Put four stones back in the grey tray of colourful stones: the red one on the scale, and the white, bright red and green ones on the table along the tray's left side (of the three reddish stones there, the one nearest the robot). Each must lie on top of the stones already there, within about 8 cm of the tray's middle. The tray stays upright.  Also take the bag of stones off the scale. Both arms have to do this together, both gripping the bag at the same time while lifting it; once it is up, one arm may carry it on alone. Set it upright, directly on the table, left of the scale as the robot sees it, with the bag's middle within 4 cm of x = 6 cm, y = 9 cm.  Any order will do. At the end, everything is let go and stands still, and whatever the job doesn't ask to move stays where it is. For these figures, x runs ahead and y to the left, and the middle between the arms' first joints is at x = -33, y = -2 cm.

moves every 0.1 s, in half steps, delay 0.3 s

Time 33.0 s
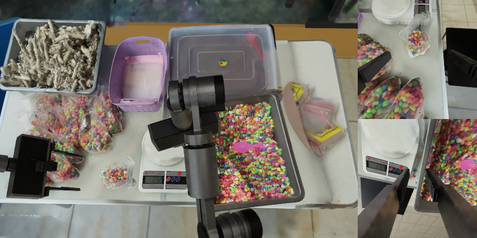C568 R488702307505600496596497526024e500654249 L405715293565576502502501400091e326686236

R481564484498516502500e490532473
R463612465496528502500e480552451
R452632450496532502500e477558440
R453618446496528504500e479550442
R469576460496518502500e485530461
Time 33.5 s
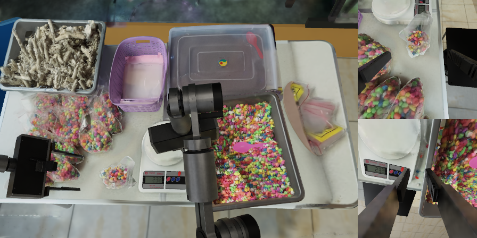C568 R484715303503600494599497514024e499659245 L405715293565576502502501400091e326686236

R489530483498508500500e495510486
R498504498
hold
hold
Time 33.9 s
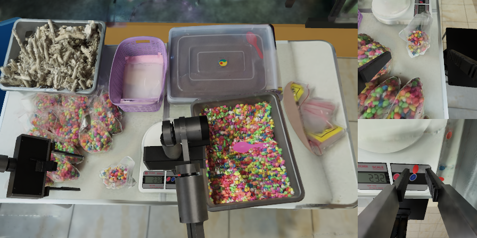C568 R478732295501600491600499500024e495666236 L405715293565576502502501400091e326686236

hold
R498504500
R498506500
R498506500
R498504500498498502500
R498504500
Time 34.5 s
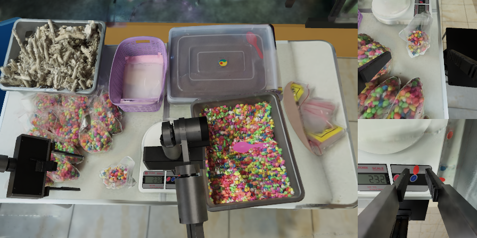C568 R478732295501600492600499499024e495667236 L405715293565576502502501400091e326686236

R498506500
R500508500
R500506500
R500504500
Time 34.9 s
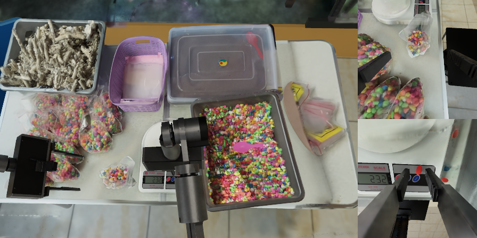C568 R476733295500600491600500500024e495666236 L405715293565576502502501400091e326686236

R500506500
R500508500
R500504500
R500504498
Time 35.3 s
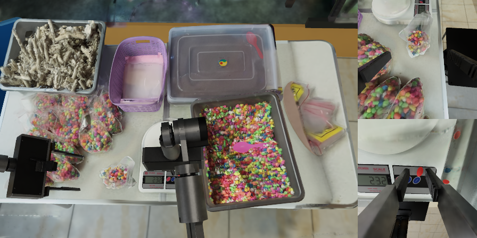C568 R476734295500600491600500501024e496667236 L405715293565576502502501400091e326686236

R500506498e510508501
R500508500e512508503
R500500500
R500500500
